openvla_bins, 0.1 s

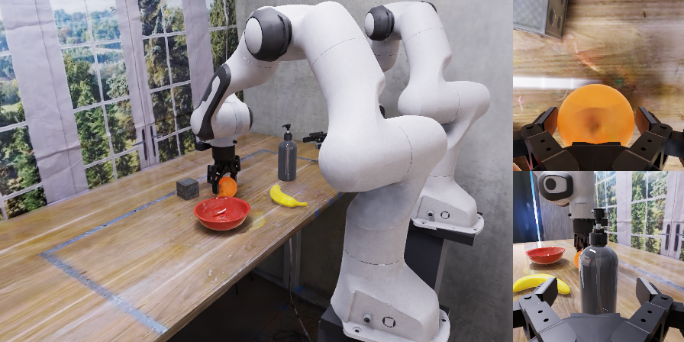R 204 -105 1499, -90 20 -39, -44 -32 84, 85. L -106 56 1336, 1 93 36, 56 -30 77, 85. Camera 569, 0 -93 -36

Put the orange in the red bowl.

128 128 127 128 127 127 254 128 128 128 128 128 128 135
